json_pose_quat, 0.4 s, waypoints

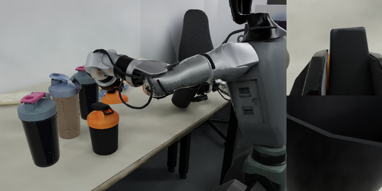R 254 -64 66, 29 96 -7, 83 -21 51, 82. L 352 209 128, 35 -65 -67, -87 -50 3, 29. Camera -230 706 411, 63 -68 -37, -73 -68 0
{"right": {"position": [0.254, -0.064, 0.066], "rotation": [0.249, -0.449, -0.576, -0.637], "gripper": 0.082}, "left": {"position": [0.352, 0.209, 0.128], "rotation": [0.215, 0.793, -0.454, 0.344], "gripper": 0.029}}

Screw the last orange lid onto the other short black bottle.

{"right": {"rotation": [0.249, -0.449, -0.576, -0.636]}, "left": {"position": [0.344, 0.224, 0.124], "rotation": [0.224, 0.783, -0.450, 0.366], "gripper": 0.000}}
